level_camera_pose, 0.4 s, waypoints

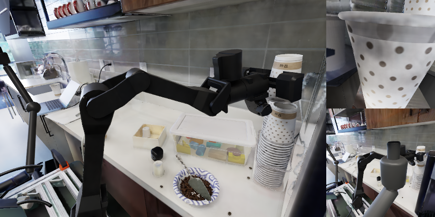R 328 114 449, 96 -15 25, -24 6 97, 70. Camera 493, -2 40 92, 100 6 0
R582528362596485525476506597070

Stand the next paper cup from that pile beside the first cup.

R558531381586491550459545579070
